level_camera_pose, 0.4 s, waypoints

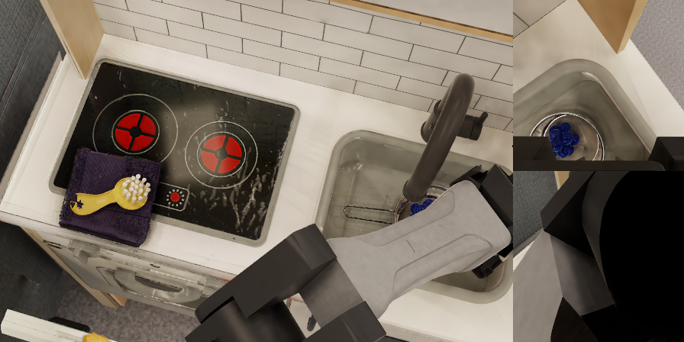R 247 863 230, 26 93 26, 63 4 -77, 34. Camera 916, 0 93 36, 100 0 0
R562716308526593526563504423034

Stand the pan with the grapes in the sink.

R558693294530591528564503423074
